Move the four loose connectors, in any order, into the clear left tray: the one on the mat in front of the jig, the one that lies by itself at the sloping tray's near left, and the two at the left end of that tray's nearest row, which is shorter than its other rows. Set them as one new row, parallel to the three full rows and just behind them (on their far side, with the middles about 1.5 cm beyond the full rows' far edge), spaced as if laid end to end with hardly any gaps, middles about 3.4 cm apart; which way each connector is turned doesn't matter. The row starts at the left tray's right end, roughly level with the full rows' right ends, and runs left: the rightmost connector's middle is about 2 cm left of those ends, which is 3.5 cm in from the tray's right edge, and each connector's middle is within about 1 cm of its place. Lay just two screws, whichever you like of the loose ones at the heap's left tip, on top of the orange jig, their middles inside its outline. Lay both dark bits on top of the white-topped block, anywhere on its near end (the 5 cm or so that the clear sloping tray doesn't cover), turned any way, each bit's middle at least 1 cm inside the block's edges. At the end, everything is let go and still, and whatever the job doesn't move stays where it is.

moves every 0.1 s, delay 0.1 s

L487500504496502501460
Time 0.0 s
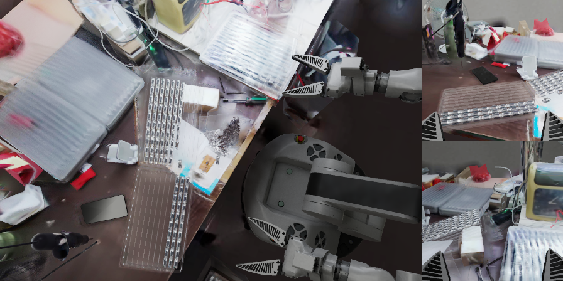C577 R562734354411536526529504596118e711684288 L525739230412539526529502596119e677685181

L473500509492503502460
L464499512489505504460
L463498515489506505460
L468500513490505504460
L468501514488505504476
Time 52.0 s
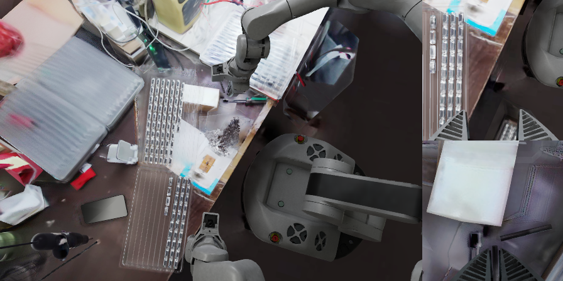C577 R522789359489599499492500600009e601682381 L498750230496600508599505488059e552623171

R498494501
R499496501
hold
hold
R501500500501499499500
R501501500
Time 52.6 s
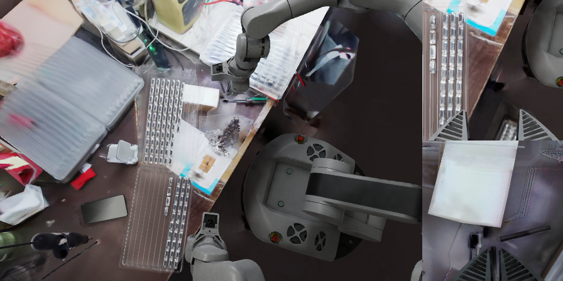C577 R521788359488599499492500600009e601682381 L498750230496600508599505488059e552623171

R500502499
R500502500
R501503501e499493503
R501503501e500492503
R494497501
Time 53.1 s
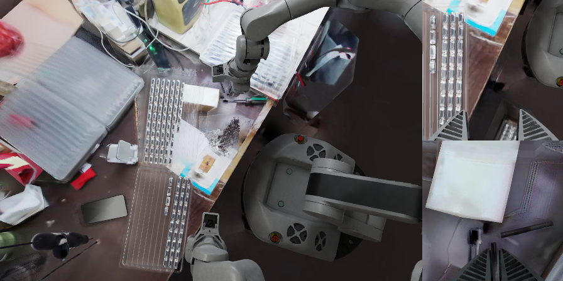C577 R522789359490599499492500600009e600681381 L498750230496600508599505488059e552623171

R497499499
hold
hold
R500501500500499500490
R500500500500499500490e500492503
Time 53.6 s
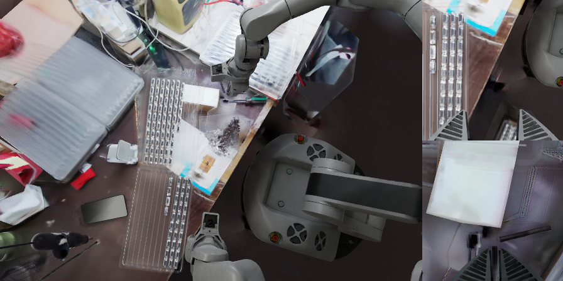C577 R521789359489599499491500600006e600680382 L498750230496600508599505488059e552623171

R502496500500500501494e501490505
R503491498500500501494
R504481496500500500494
R504474495
R503466498
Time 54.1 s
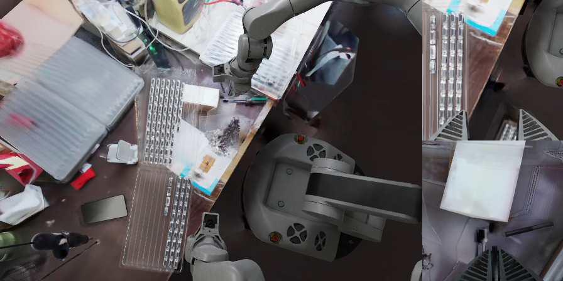C577 R523784357489599499491500600006e601676384 L498750230496600508599505488059e552623171

R501461501
R499475503
R498490503
R500498501
hold
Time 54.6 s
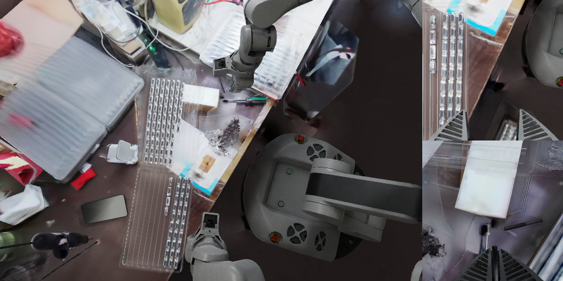C577 R523774357489599499491500600006e600671385 L498750230496600508599505488059e552623171

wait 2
R497498498500493500494
R493498495500485499494
R492499494500481499494
R494501493500481499494
R496501494500481499494e489487496
R496500493500481499494e490480498
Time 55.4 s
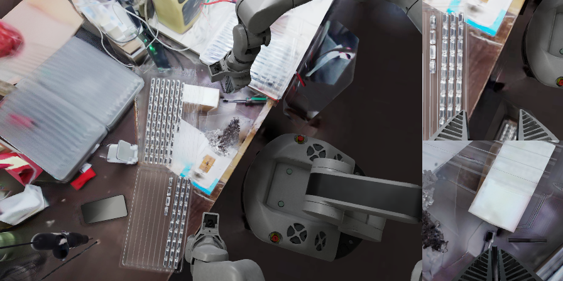C577 R521774355492600495462501592006e595670382 L498750230496600508599505488059e552623171

R486492494499480502494
R486492493499480502494
R489495493499481501494
R489495493499481501494
R489495494499480502494e496482499
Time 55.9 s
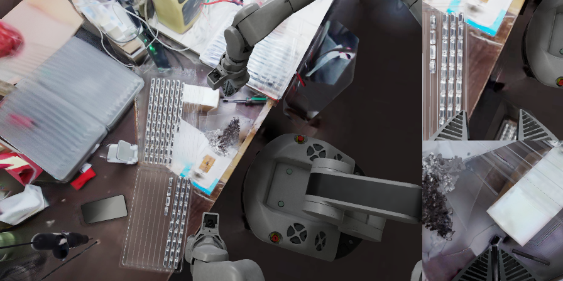C577 R518773352494599491434503575006e593662382 L498750230496600508599505488059e552623171

R489495495499480502494
R487493494499480503494
R489495495499481503494
R491496495499481502494
R491497495498480502494
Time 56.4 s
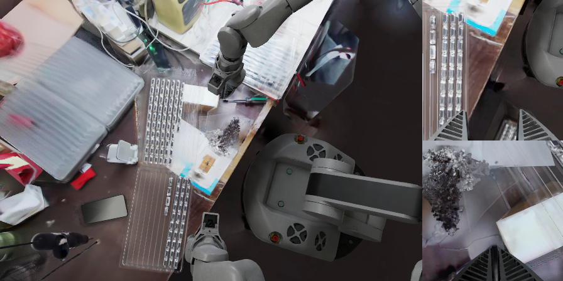C577 R514771350495599488414502552006e592657382 L498750230496600508599505488059e552623171

R491497495498480502494
R492498496499480502494
R492498496499480502494
R493499495498481502494e499508498
R493500495498481503494e499509498
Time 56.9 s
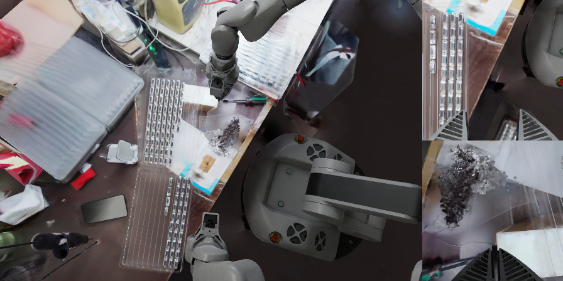C577 R510770348497599483402500520006e591657381 L498750230496600508599505488059e552623171

R496502495498481502494
R495501496498480502494
R494501494498480502494
R491504492499485502494
R490506491499490501494
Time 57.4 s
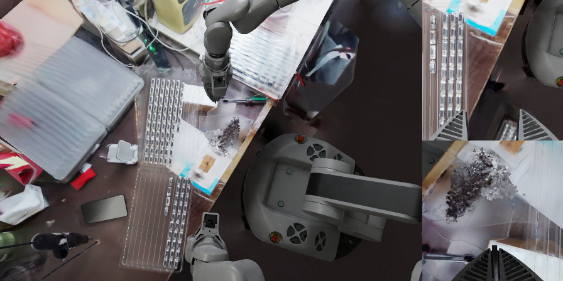C577 R506769346498598479401496488006e589660379 L498750230496600508599505488059e552623171

R492507492500493501494
R495506495500495501494
R497506497500497500494
R499507499
R501508499
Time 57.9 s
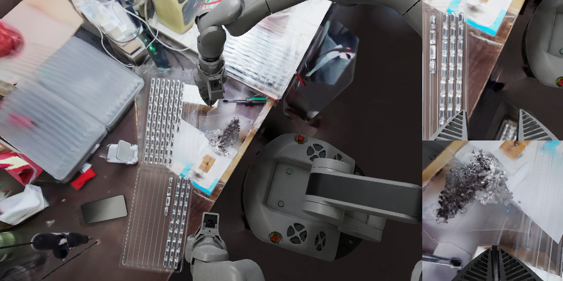C577 R503771343499597478402494481006e585663375 L498750230496600508599505488059e552623171

R501507499
R500507499e497497497
R500507499e497497497
R498503498
R499501498
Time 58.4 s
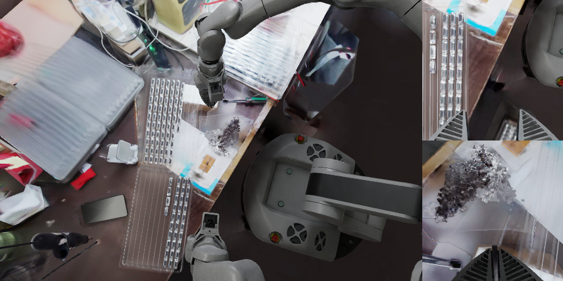C577 R503774343499598478402495480006e584664373 L498750230496600508599505488059e552623171

R501502498
R501502498500499500514
R501502498500499500510
R502502498500499500509
R502501499
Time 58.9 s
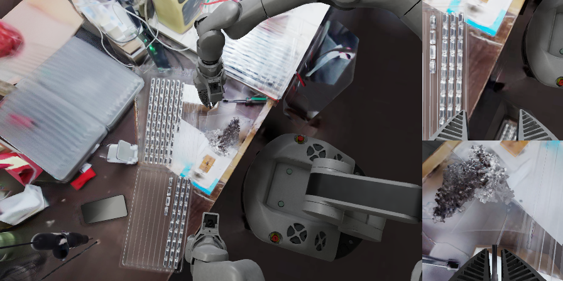C577 R503774343499598478402494480014e584664373 L498750230496600508599505488059e552623171

hold
hold
hold
R500492502
R499483503
R501468508503501500500
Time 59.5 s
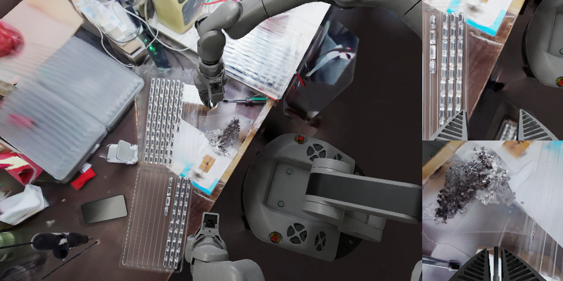C577 R503773343499598478402494479014e584662374 L498750230496600508599505488059e552623171

R502457511505503500500
R507454521508505500500
R512457530510506500500
R513482532510505500500
R512505531510504500500
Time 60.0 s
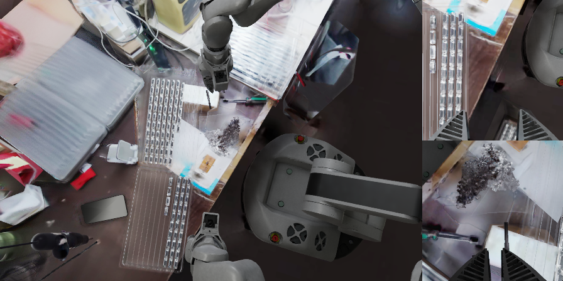C577 R508756353499600492401498484014e588649379 L498750230496600508599505488059e552623171

R513516527509504500500
R510522521508504501500
R507529517508504501500
R507533514508504500500e493508495
R506532510507503499500
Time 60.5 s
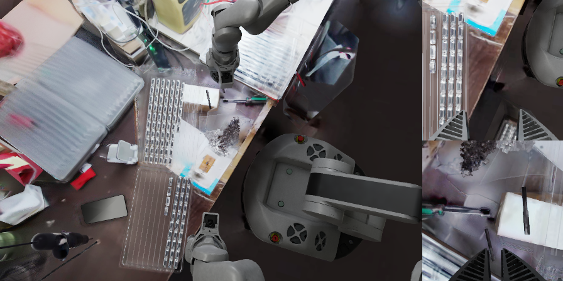C577 R513766363499600505400499490014e590649381 L498750230496600508599505488059e552623171

R504527505505502499500
R503524504503502500500
R502520504503501500500
R502515504
R501512504
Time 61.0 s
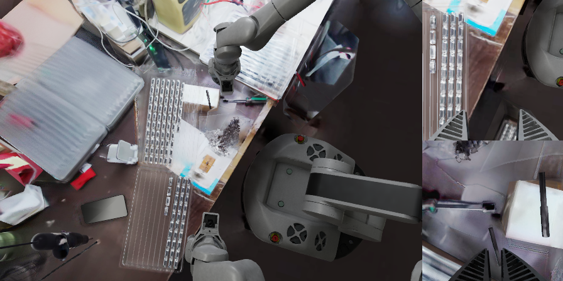C577 R514778366499599511400500493014e587653378 L498750230496600508599505488059e552623171

R500510504
R500508503
R500507501
R500506501
R499506501
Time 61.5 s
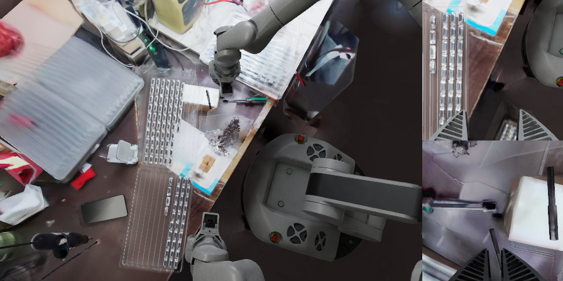C577 R515782367499599512400500493014e587656378 L498750230496600508599505488059e552623171

R499506502
R500506501
R500504501
R499502501
hold
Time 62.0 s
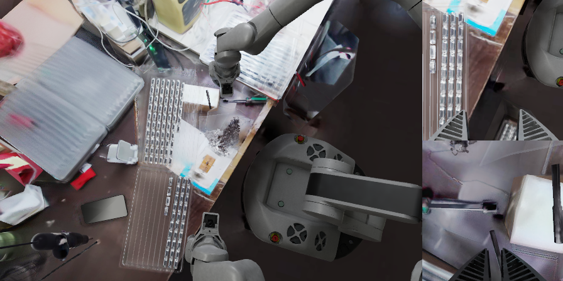C577 R515784367499599512400500493014e587657377 L498750230496600508599505488059e552623171

hold
hold
R499504500
R499507501
R499508501
R498507500
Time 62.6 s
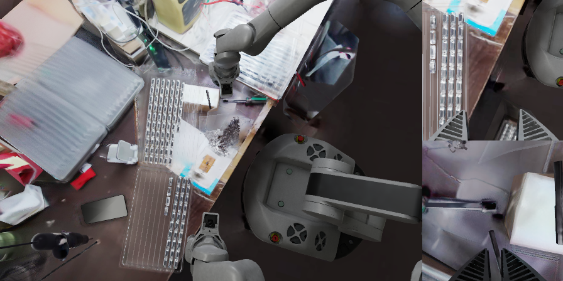C577 R514786367499599512400500493014e586658377 L498750230496600508599505488059e552623171

R498506500
R499505500
R499504499
R499503499
R498501499
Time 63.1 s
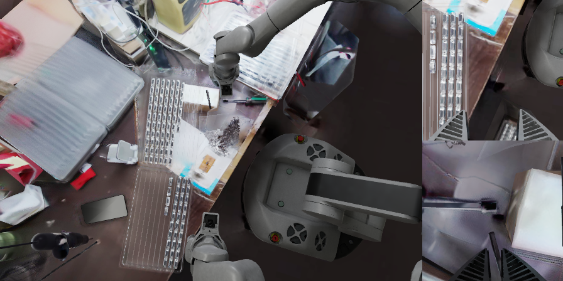C577 R515789368500599512400501493014e586660376 L498750230496600508599505488059e552623171

R498500499
R498500499
hold
R498500499500500500495
R499500499500500500495
R500500499500500500494
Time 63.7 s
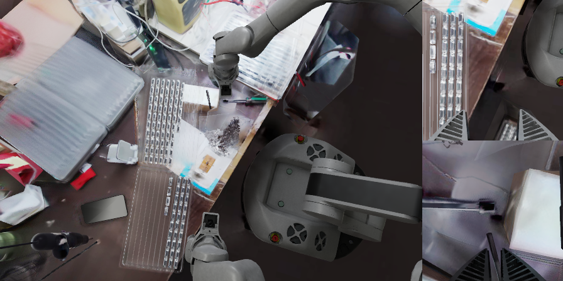C577 R514789368499599512400500493011e586661376 L498750230496600508599505488059e552623171

R501500500
hold
hold
hold
hold
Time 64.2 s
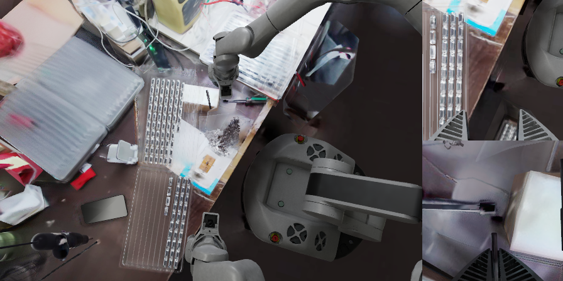C577 R514789367499599512400500493006e586661376 L498750230496600508599505488059e552623171

R500500501501500500493
R500500501501500500493
R500496497500500500494
R501492494
R502483493
R502475493
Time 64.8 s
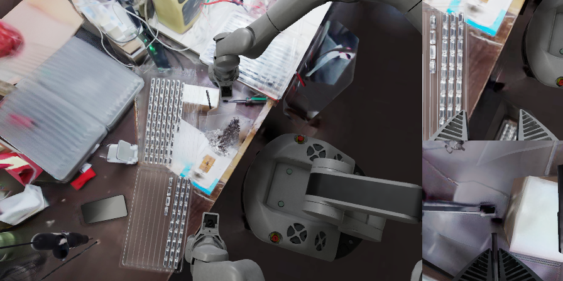C577 R514786366499599513400500492006e586658376 L498750230496600508599505488059e552623171

R501466495
R500461498
R500474500
R500490500e504498503
R502499499e502504502
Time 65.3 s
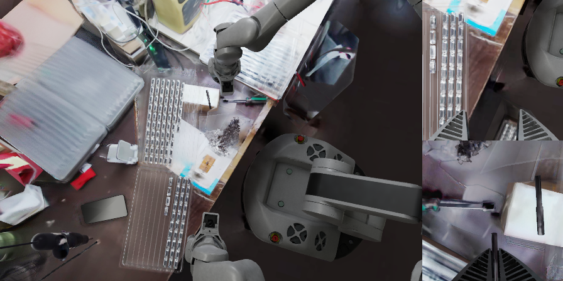C577 R514774365499599513400500492006e587651378 L498750230496600508599505488059e552623171

R502502500
R502502500
hold
hold
R494499492497496501494
R487497485495493502494
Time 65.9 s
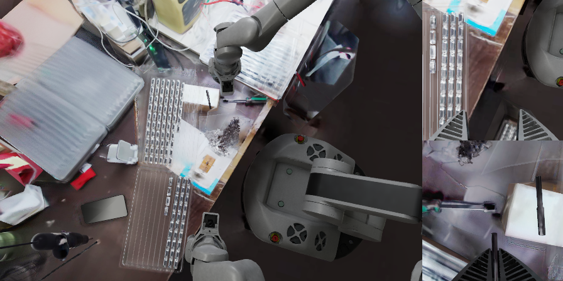C577 R514774364499599512400500492006e588652379 L498750230496600508599505488059e552623171

R488498488496494502494
R490500490496495502494
R489501488496494502494
R489501489496495502494
R491501490497496501494
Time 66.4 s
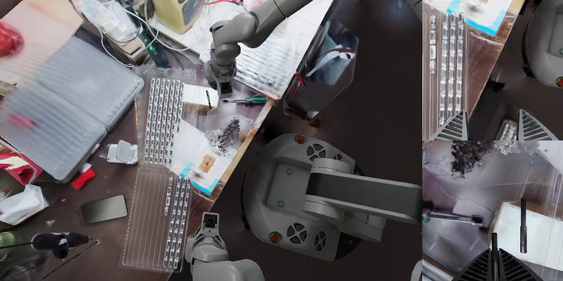C577 R509773358495600505402496483006e588653378 L498750230496600508599505488059e552623171

R493500492498496501494
R496503495
R498505497
R498505498
R498505498
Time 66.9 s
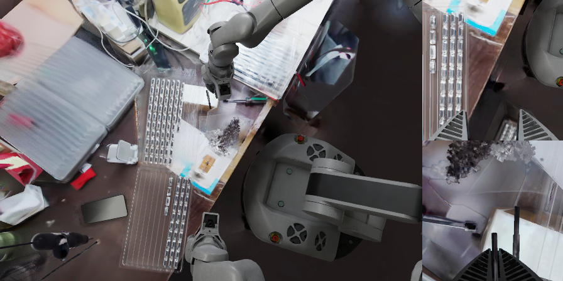C577 R507775356494600502402495479006e587655378 L498750230496600508599505488059e552623171

R498505498
R498504497
R498502498
R498500498
R498500498500500500514
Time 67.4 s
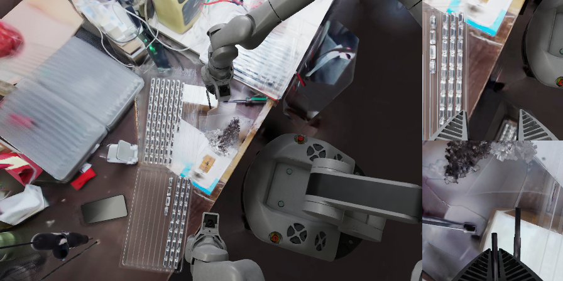C577 R507777356494600502402495479006e586656377 L498750230496600508599505488059e552623171

R498499498500500500510
R499499499499500500509
hold
hold
hold
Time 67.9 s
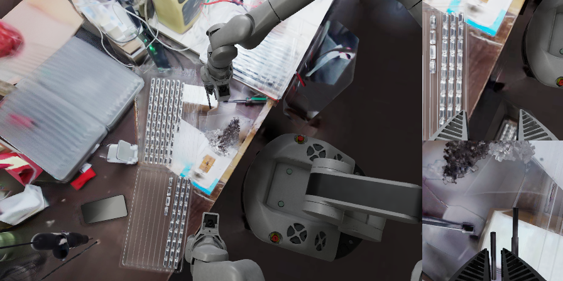C577 R506776356494600502402495479014e586655377 L498750230496600508599505488059e552623171

hold
R501493497
R502485495
R503485481500503500500
R504490470500507500500
R505495468500507500500
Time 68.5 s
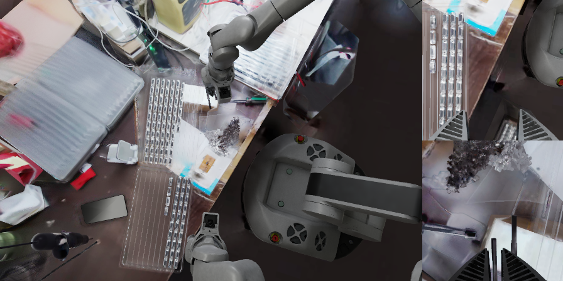C577 R508772349495600502401495483014e585654376 L498750230496600508599505488059e552623171

R505499468500508499500
R506502465499510499500
R507506463499510498500e488512486
R506505478500506498500e493511491
R509508478500507498500
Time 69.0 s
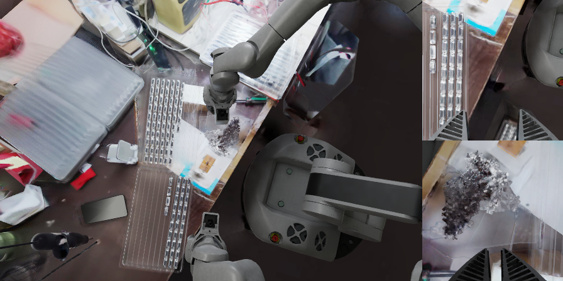C577 R509772335496600501400496497014e581655371 L498750230496600508599505488059e552623171

R509509470500510498500
R510511463500510498500
R507508478500506499500
R506509482500505499500
R505510479500506499500
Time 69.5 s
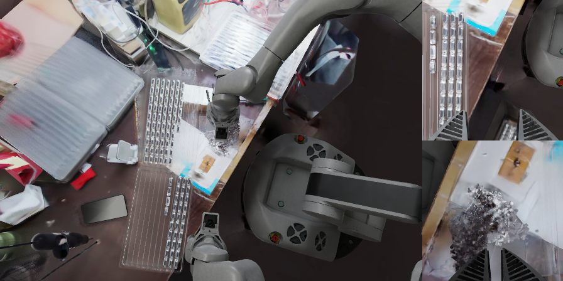C577 R512775321498600501401498511014e576660364 L498750230496600508599505488059e552623171

R506511478500506499500
R506510483500504499500
R505508487500503499500
R503507490
R502508494
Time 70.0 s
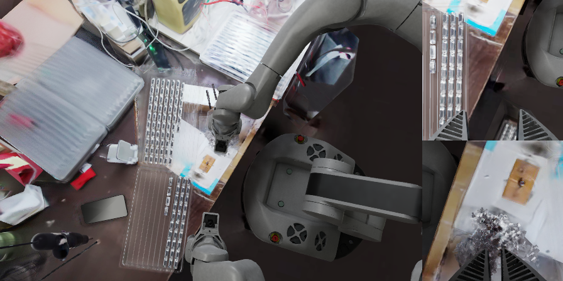C577 R514779313499600500401499517014e574664359 L498750230496600508599505488059e552623171

R502507495
R502506496
R502505497
R502505497
R501504497500501499500
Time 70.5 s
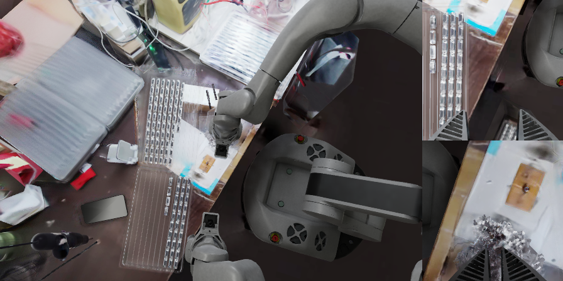C577 R514782311499600500402499517014e573667357 L498750230496600508599505488059e552623171

R501504497
R502503497
R502502498
hold
hold
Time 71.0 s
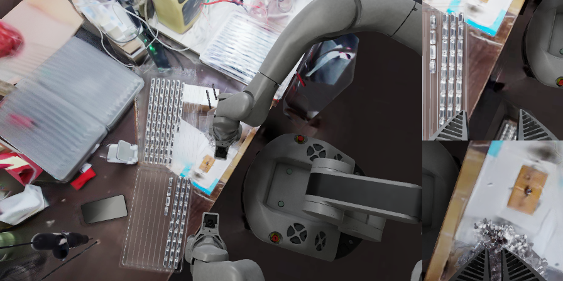C577 R515783310500600500402500518014e573668356 L498750230496600508599505488059e552623171

hold
R500503498
R500507497
R500508496
R500508496
R499507498
R499506499
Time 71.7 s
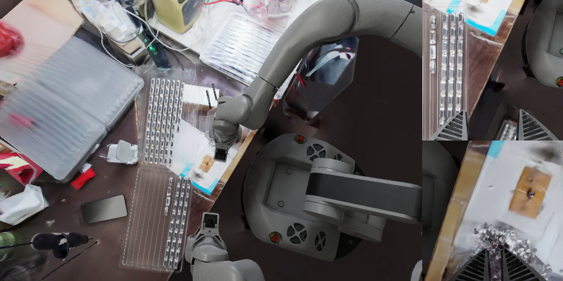C577 R515786309501600500402501519014e573670355 L498750230496600508599505488059e552623171

R499504500
R499503500
R498502501
R498501501
R498501501
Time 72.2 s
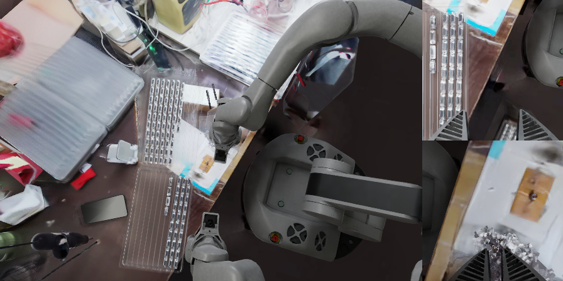C577 R515788308501600500402501519014e573671354 L498750230496600508599505488059e552623171

R499501502
R499501502501500501496
hold
R500501501501500500494
hold
R500500501500500500491
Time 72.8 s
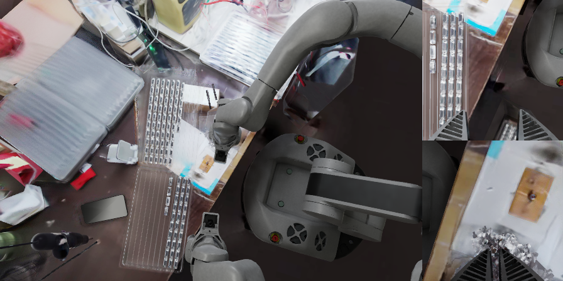C577 R514788308500600500402500518008e573671354 L498750230496600508599505488059e552623171

R500500501500500500492
R500495501500500500493
R500491500500500500493
R500482501
R499475500
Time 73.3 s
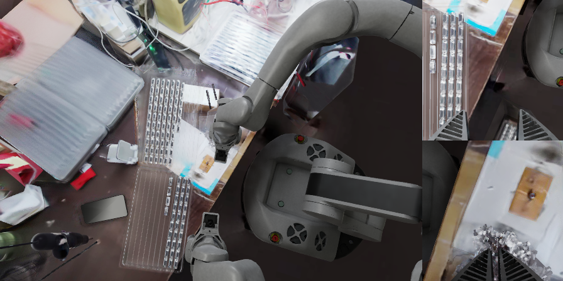C577 R514785309500600501402500518007e572670354 L498750230496600508599505488059e552623171

R499481499
R500492499
R502498498
R502498498
R501498498
R501498498
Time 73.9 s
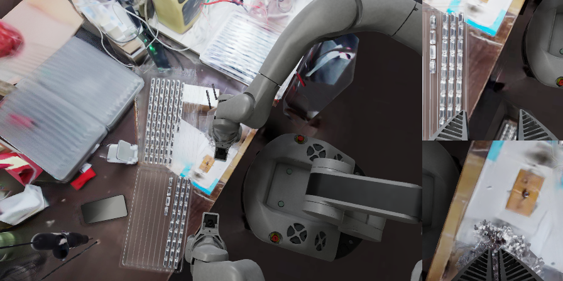C577 R514781309500600501402500518007e572667356 L498750230496600508599505488059e552623171

R501499498
hold
hold
hold
R489500489500497500493
R479500480500494500493
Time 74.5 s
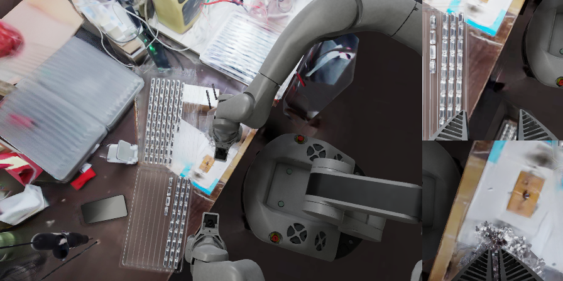C577 R514781308501600500402500518007e572667354 L498750230496600508599505488059e552623171

R482501484500494501493
R485505485500494501493
R485508487501494500493
R485508484501494500493
R488507486500495501493
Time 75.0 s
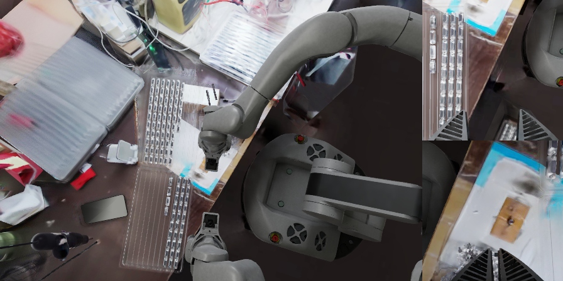C577 R505782300501600501400501509007e568668344 L498750230496600508599505488059e552623171

R490506490500496501493
R494505495
R497507497
R498508499
R499508500
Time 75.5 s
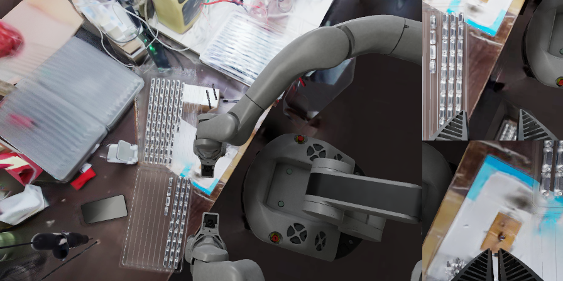C577 R502784297500600500400500507007e568671339 L498750230496600508599505488059e552623171

R499507500
R499507500
R498507500
R498508500
R499506500
